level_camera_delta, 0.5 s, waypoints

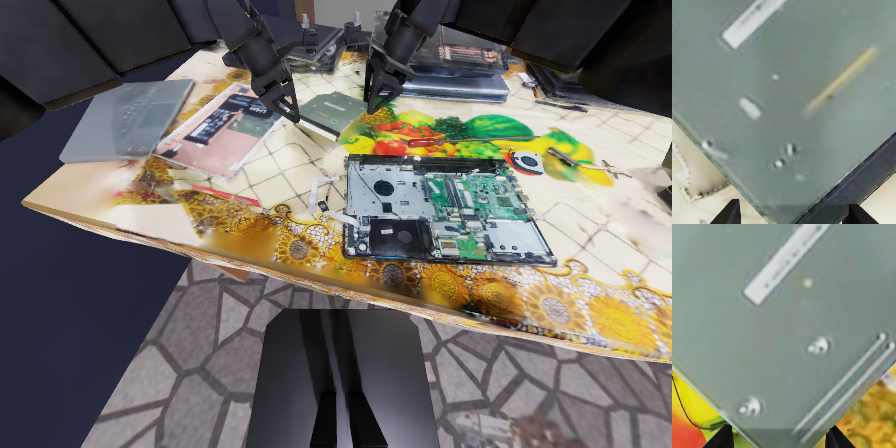R 78 232 446, -38 93 -5, -14 0 99, 38. L -91 234 419, 37 92 7, 21 -1 -98, 44. Base. Camera 295, 0 87 50, 100 0 0

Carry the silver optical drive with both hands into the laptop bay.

R530498450500501500496 L529496451500503500495 B500500500
